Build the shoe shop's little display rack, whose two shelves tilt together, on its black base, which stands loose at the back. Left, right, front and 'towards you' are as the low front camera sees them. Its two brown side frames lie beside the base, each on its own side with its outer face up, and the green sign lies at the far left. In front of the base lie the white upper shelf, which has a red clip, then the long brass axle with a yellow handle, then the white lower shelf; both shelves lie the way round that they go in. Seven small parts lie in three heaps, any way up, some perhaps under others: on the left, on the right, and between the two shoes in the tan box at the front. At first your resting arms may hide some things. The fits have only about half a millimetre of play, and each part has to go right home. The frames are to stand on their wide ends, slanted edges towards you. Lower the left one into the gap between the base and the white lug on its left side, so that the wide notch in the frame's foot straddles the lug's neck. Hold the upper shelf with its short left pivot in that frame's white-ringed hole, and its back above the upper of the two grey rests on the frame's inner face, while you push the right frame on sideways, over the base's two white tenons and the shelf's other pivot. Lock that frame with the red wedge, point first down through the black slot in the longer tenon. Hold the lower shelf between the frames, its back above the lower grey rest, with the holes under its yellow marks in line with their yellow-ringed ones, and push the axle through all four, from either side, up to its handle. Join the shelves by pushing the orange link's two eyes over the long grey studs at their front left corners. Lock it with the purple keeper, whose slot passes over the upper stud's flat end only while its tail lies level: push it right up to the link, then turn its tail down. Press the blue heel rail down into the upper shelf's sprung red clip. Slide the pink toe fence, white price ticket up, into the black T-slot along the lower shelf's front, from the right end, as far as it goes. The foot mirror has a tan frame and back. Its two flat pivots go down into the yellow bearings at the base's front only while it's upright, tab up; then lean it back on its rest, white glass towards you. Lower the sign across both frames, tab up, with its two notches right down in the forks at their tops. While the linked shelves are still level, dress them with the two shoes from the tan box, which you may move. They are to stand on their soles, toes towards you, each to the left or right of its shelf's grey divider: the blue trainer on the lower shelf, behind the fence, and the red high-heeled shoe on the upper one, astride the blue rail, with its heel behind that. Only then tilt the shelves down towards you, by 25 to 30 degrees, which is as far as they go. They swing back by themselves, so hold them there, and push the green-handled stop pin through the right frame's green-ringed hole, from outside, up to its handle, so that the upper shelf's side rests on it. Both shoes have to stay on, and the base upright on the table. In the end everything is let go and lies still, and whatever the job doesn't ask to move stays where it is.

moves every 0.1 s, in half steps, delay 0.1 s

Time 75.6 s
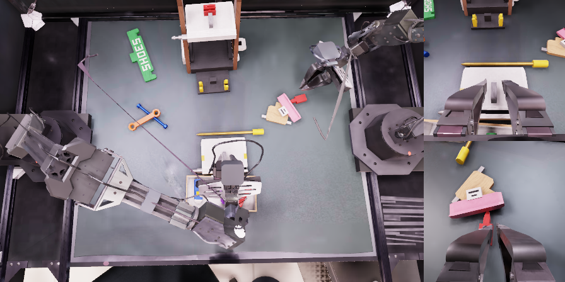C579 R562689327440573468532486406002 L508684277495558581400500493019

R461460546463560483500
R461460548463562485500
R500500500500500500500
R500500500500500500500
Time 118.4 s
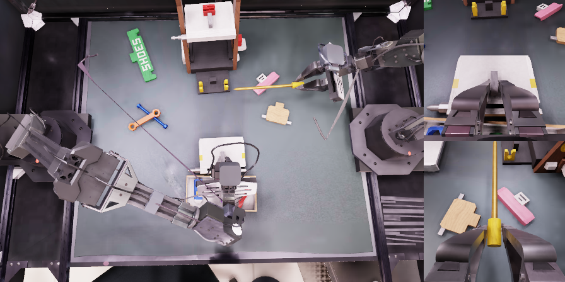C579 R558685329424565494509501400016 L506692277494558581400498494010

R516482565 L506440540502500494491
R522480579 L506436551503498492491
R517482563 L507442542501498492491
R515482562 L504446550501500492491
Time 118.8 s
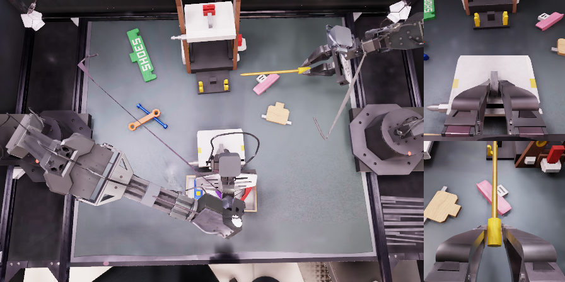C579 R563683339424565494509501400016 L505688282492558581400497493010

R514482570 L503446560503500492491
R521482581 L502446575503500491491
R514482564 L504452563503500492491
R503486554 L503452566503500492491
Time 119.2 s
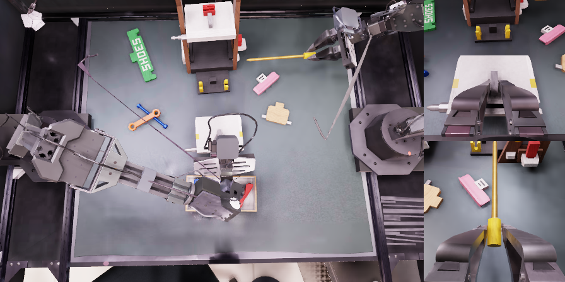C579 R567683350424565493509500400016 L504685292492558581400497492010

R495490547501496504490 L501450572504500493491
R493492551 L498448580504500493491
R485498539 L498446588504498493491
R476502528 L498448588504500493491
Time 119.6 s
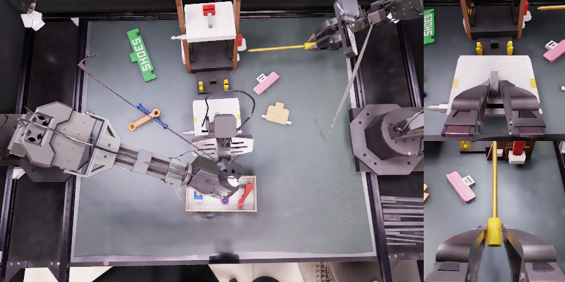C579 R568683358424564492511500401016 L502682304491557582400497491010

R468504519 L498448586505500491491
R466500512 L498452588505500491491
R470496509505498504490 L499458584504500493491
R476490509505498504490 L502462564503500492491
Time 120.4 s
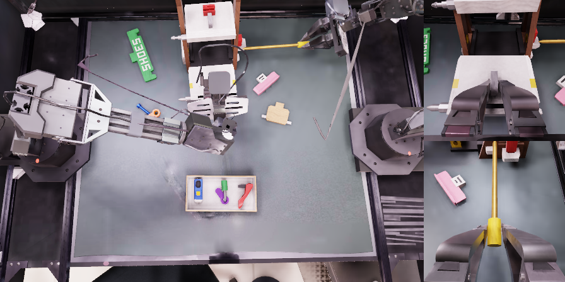C579 R564687360424565492509499400016 L499679327490557582401498489010

R487486506503498505490 L507482530504502495491
R489486502 L506484527504502495491
R491492501 L504484525504502495491
R496494501 L508484522504502495491
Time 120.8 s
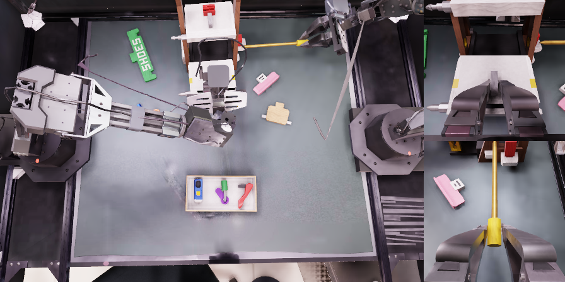C579 R563686361423563492510500400016 L499680331490557582401498489010

R499496502 L508484522504502495491
L508484522504502495491
L506482519504502495491
L508482513506500496491
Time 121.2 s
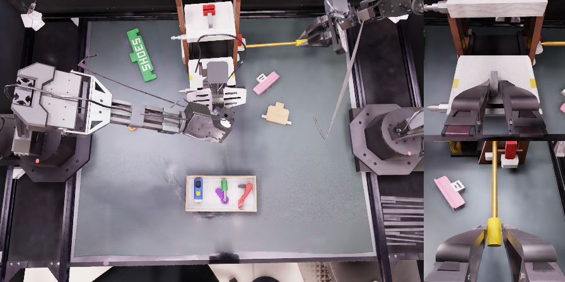C579 R562685361423563492510500401016 L499681333491557582401498490010

L508480509506500496491
L508480507506500496491
L509480505
L509480505
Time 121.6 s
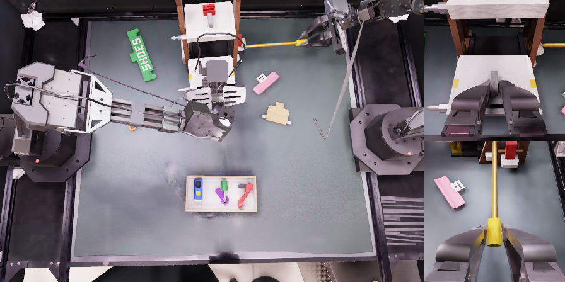C579 R562685361423563492510500401016 L498681334491557582401499490010

L509482505
L508486503
L506488502
L504492501
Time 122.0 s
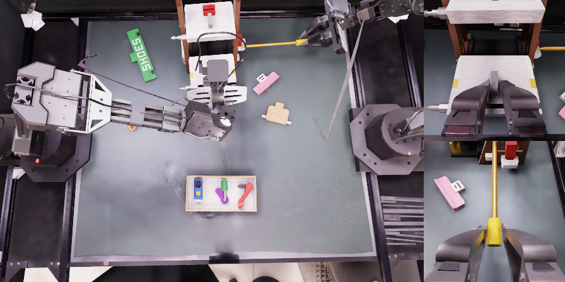C579 R562685361423563492510501401016 L499680335491555583401500490010

L502494501
L500496500
L500496500
L500496500
L500496500
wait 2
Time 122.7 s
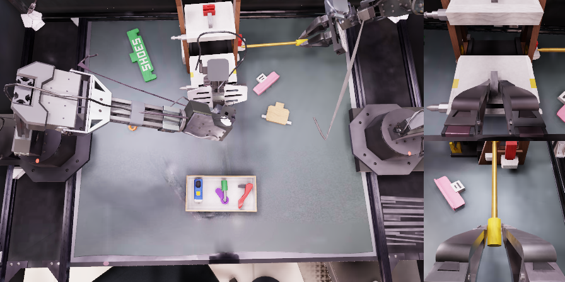C579 R562685361423563492510501401016 L499679335492555583401500490010

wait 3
L500500506
L499500515497502501491
L497500533
L494502549
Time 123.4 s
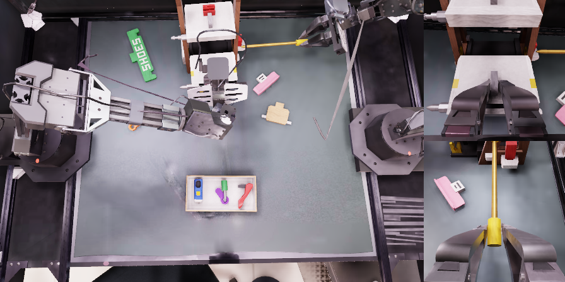C579 R562685361423563492510501401016 L500679336493556583400501490010

L491504558
L490506556
L492504542
L494504532
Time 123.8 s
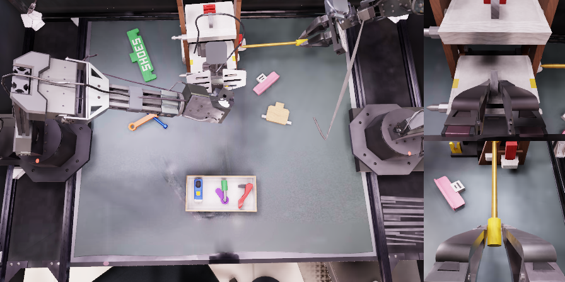C579 R562685361423563492510501401016 L499679345492556582401502489010

L495504526
L496504524
L496504520
L496504518
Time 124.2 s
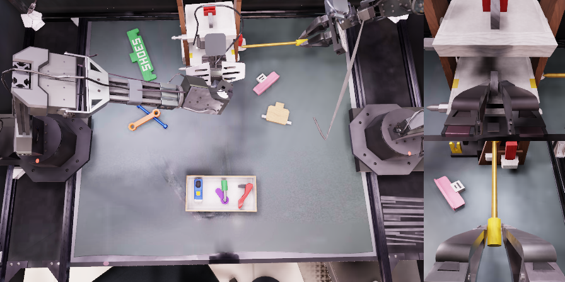C579 R562685361423563492510501401016 L498679350492556582401501490010

L497504514
L499504515
L497504514
L497504516
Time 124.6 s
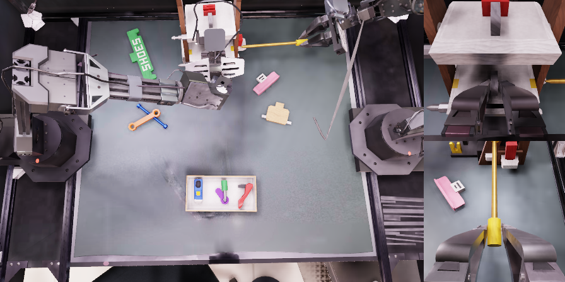C579 R562685361423563492510501401016 L498679352492556582401501490010

L497504514
L499504508
L501504504
L502504501
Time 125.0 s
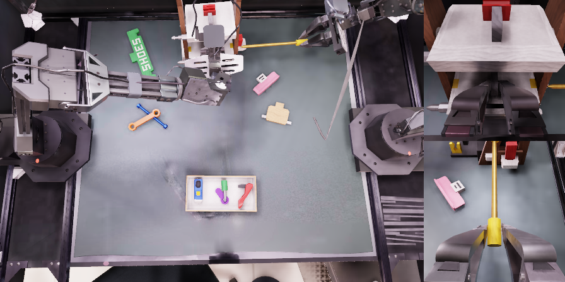C579 R562685361423563492510501401016 L497679354492556582401501490010

hold
hold
L500504500
hold
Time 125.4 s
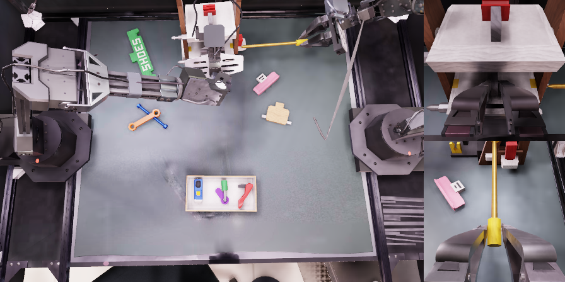C579 R562685361423563492510501401016 L498679354492556582400501490010

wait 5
R497500501
R495500503 L502504501497500501491
R489500502
R484500503
R478498501 L500504500
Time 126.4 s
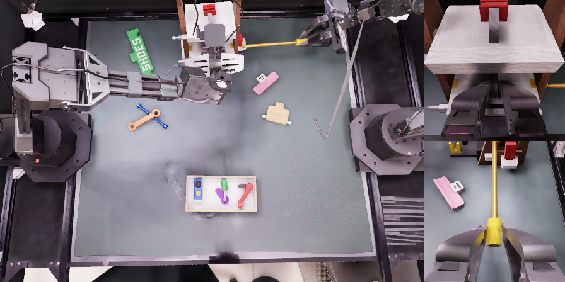C579 R562685361423563493510501401016 L498679355493557582400500491010

R480498502 L501504498
R480498504
R479498506
R484498505
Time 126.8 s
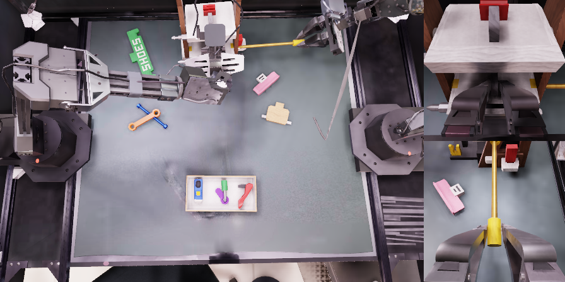C579 R560685361423563493510501401016 L498679355492557582400500490010

R488500504
R492500504
R492502504
R492500504
R492500504
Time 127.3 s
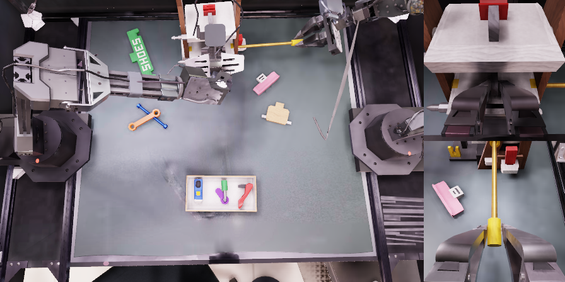C579 R559685361423563493510501401016 L498679355492557582400500490010

R494500504
hold
hold
hold
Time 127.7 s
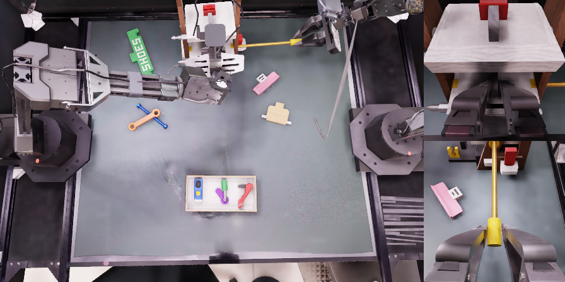C579 R558685361423563492510501401016 L498679355492557582400500490010

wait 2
R498500499
R496498501
R490498499
R485498499
R482498498
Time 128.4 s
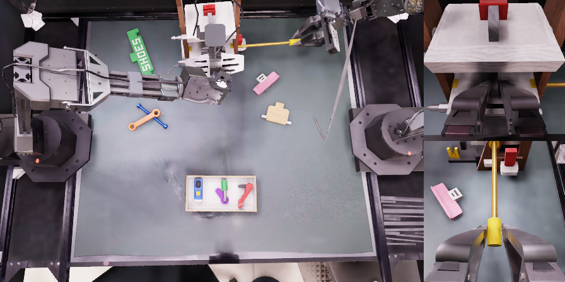C579 R557685361423563492510501401016 L498679355492557582400500490010

R486498497
R487496500
R487496500
R491498501
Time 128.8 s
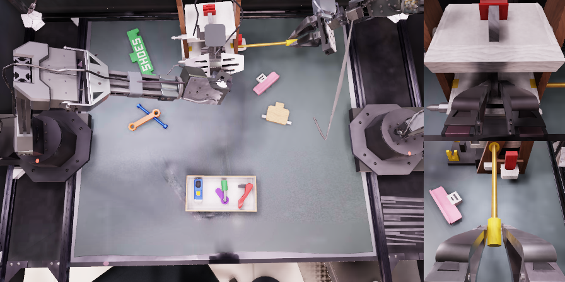C579 R554685361423563492510501401016 L498679355492557582400500490010

R494498500
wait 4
R494498500
R488498498
R469498498
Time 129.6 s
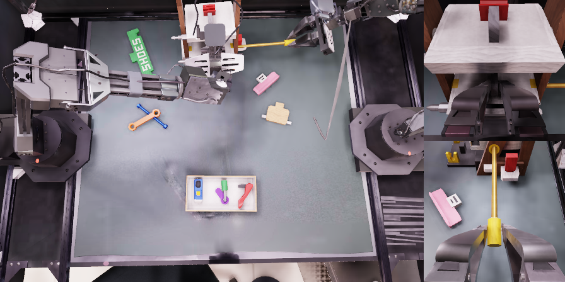C579 R553685361423563492510501401016 L498679355492557582400500490010

R453500497
R441500495
R437500493
R436500495
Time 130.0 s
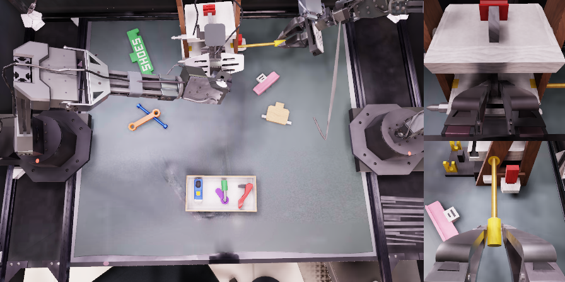C579 R545685360423563492510501401016 L498679355492557582400500490010

R436500495
R440500497
R448500497
R461500497
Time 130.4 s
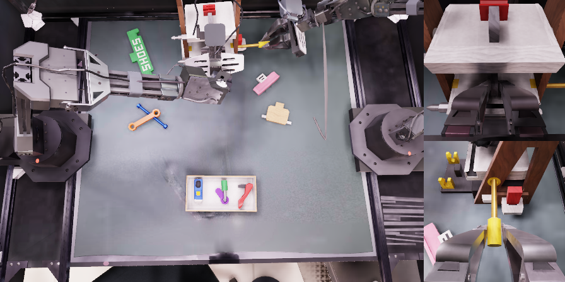C579 R533685359423563492510500401016 L498679355492557582400500490010

R469500498
R475500500
R477498501
R485500499
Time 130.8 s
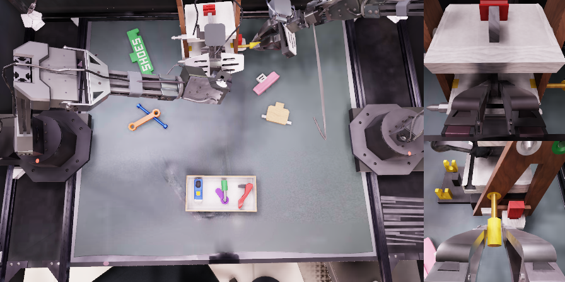C579 R527685358423563492510500401016 L498679355492557582400500490010

R489498501
R487500500
R484500499
R487500500
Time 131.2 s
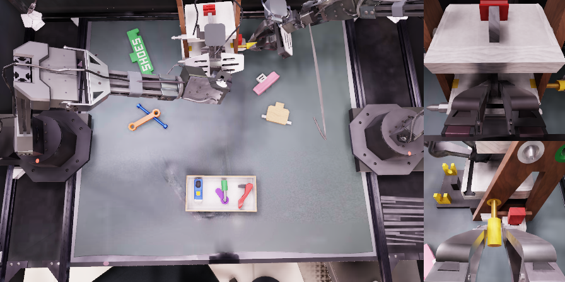C579 R525685358423563492510500401016 L498679355492557582400500490010

R491498501
R490498499
R492498499
R494498500
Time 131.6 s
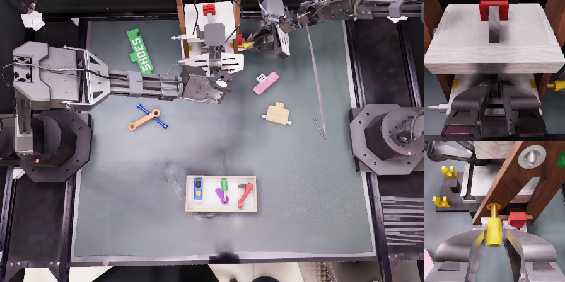C579 R523685358423563492510500400016 L498679355492557582401500490010

hold
hold
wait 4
R496498501 L500500500500500500514
R492498497
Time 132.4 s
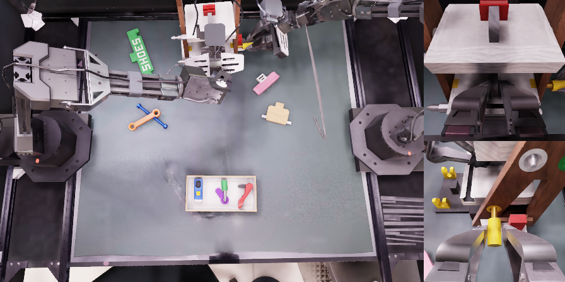C579 R522685358423563493510501401016 L498679355492557582400500490011

R486498497
R484498499 L498502499498498499492
R482496496 L498502499498500499490
R484496497 L498502499498500499494
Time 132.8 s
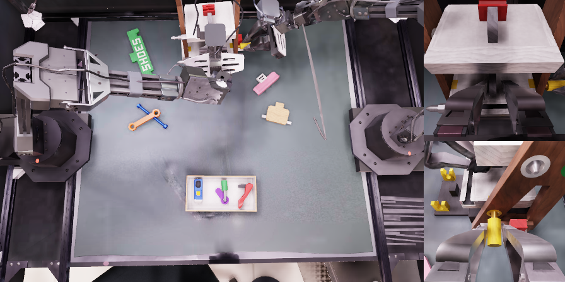C579 R520685358423563493510501401016 L498679355492557582400500490016

R484498497
R483498494
R487496496
R492498497
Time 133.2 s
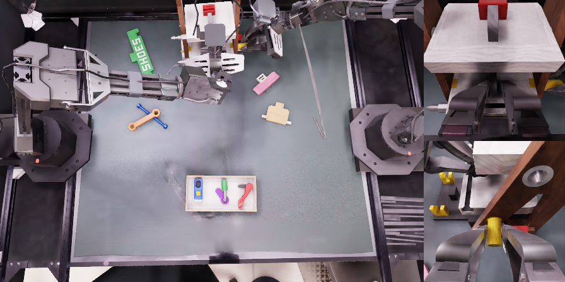C579 R518685357423564493510501401016 L498679355492557582400500490013

R493496496
R492498497
R492498497
R492496497
R493498496
R493498496
R492496497
R493498496
R493498496
R493498496
R493498496
R496498499500500500514
R498500499500500500507
R500500500500500500505
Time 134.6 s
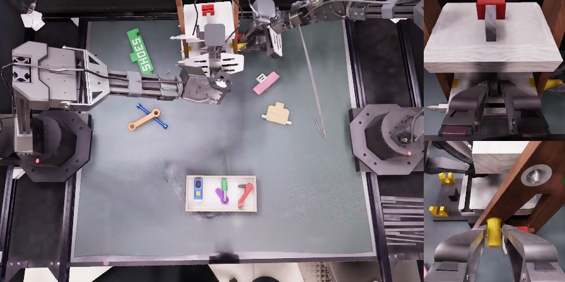C579 R518684357423563493510501401021 L498679355492557581400500491013

R504504499
R504504499
R504504499
R504504499
R504504499
R511500499
R517496499
R530482499
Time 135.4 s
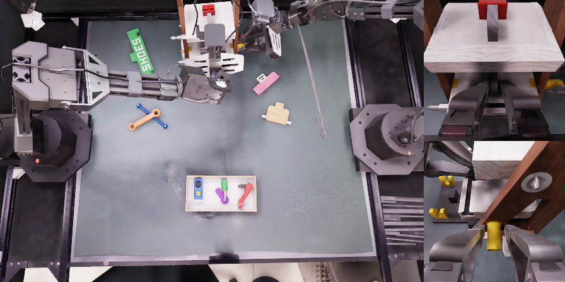C579 R517684357423563493510501401023 L498679355492558581400500491013

R540472499
R541460478500502500507
R536454455500502500507
R529450415503496497500
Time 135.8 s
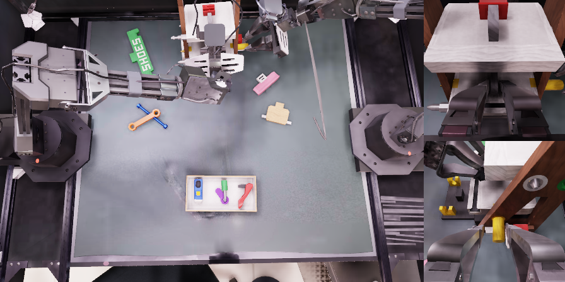C579 R522679355423563493510501401027 L498679355492557581400500490013

R523450383506492494500
R521456355518474485500
R526464346527458475500
R533480345539442467500
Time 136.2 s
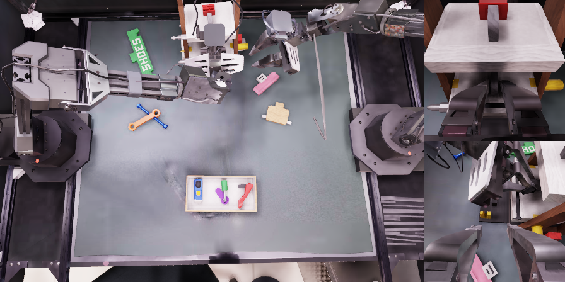C579 R524669335427567490519506402029 L498679355492557582400500491013

R537494348544432462500
R530508350549428460500
R522514353552426458500
R502516361551426462500
